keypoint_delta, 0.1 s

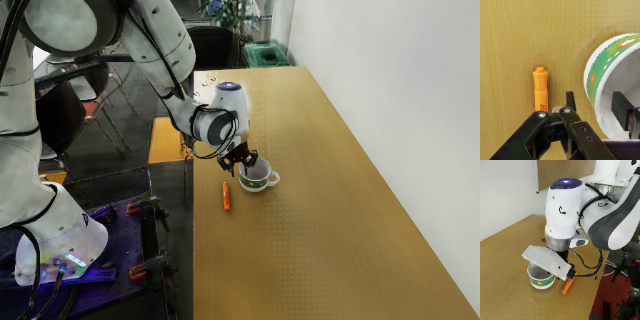R 6 678 596, 9 100 -1, 99 -9 11, 40. Camera 761, 1 72 70, 100 -1 0

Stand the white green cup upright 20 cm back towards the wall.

R504508506507501506498500503
